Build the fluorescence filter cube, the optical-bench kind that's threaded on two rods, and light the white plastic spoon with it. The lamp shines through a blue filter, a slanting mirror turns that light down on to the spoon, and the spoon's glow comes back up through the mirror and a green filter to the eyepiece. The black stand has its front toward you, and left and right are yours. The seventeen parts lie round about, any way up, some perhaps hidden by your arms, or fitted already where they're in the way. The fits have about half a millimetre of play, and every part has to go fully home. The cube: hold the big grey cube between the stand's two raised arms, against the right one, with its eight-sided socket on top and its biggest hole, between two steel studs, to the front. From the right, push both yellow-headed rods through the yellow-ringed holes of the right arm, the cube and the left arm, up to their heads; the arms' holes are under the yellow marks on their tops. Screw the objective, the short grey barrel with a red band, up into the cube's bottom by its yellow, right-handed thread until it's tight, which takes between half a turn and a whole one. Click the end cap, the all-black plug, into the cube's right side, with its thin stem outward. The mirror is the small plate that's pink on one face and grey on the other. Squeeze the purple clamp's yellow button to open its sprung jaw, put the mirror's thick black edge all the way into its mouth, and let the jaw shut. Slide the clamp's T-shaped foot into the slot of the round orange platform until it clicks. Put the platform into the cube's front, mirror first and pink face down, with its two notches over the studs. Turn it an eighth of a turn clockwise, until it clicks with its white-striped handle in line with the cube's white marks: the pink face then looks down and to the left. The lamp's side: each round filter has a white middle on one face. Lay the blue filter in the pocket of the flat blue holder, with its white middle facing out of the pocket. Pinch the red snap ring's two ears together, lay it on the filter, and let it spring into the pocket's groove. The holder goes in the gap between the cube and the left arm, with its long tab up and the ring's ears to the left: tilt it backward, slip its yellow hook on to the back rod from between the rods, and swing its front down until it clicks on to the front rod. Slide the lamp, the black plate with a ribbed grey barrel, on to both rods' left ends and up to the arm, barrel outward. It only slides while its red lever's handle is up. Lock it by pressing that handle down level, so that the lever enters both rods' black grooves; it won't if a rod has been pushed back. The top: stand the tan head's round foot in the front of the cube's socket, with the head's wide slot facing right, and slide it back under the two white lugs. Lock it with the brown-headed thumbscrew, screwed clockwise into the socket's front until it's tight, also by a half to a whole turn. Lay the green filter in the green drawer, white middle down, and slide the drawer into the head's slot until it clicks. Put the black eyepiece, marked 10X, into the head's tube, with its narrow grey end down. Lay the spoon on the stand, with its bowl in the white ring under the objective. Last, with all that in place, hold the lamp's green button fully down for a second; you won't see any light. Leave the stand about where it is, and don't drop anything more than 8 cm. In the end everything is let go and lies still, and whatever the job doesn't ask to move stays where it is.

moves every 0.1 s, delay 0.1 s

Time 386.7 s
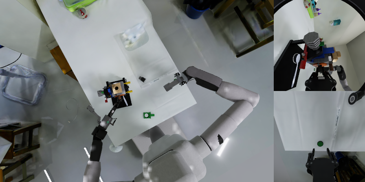C587 R578812287500600499449500586054e645724251 L478790256552515584520402504016e439748126

L499501500496500518490
L499501500496500518490
L499500500496500517490
L499500500496500517490
L499500500496500518490e500500501
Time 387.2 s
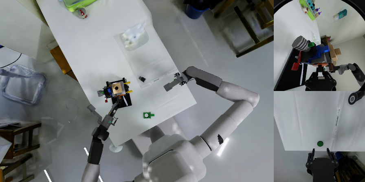C587 R578812287500600499449500586054e645724251 L477790256544536582550414511016e437743125

L499500500497500518490e500502502
L500500500497500517490
L500500500498500510490
hold
hold
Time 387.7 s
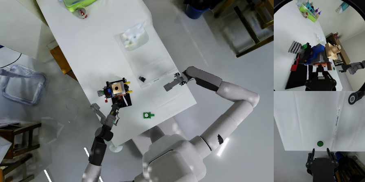C587 R578812287500600499449500586054e645724251 L477791256533550580570430516016e437743126

hold
L500500500
L501500499
L501500498
L501500497
L501500498
L500500500
